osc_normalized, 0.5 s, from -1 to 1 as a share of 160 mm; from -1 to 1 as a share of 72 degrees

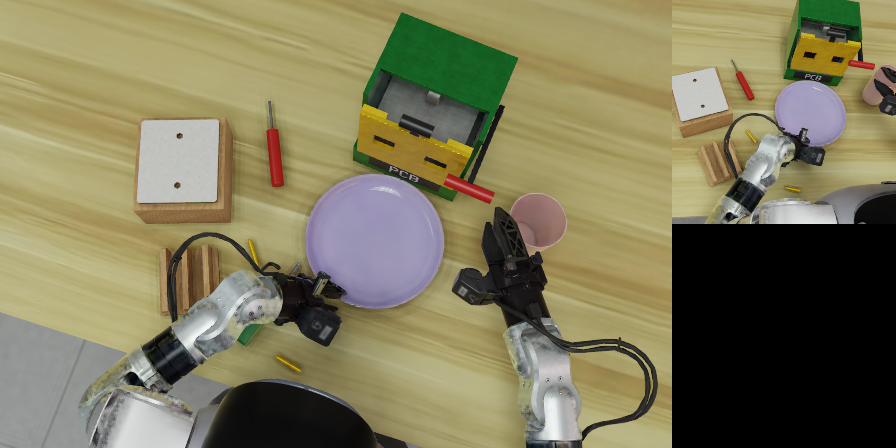R 343 -133 163, 85 48 -22, -26 2 -97, 35. L 215 28 20, 30 -59 -75, 84 -22 50, 24. Camera 73 -18 978, 25 8 -97, 31 -95 0

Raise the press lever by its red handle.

[0.000, 0.000, 0.000, 0.000, 0.000, 0.000, 0.19, -0.080, 0.159, 0.197, -0.229, 0.002, -0.001, 0.14]
